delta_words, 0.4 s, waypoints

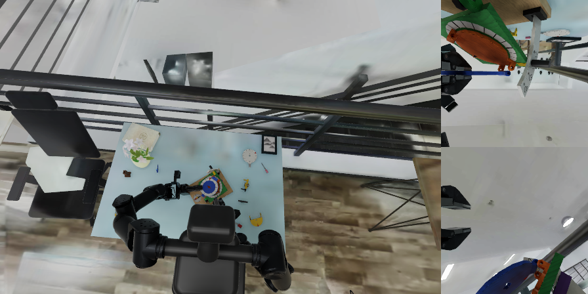R 6 1191 152, -28 -51 81, -71 68 18, 27. L -100 1287 240, 99 -15 9, -15 -99 2, 6. Camera 1427, 2 93 37, 100 -2 0

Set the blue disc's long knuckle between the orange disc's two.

R right 1 tipaway 0 open 1 L right 1 down 4 away 2 tipnear 1 cw 1 tipright 1 close 6
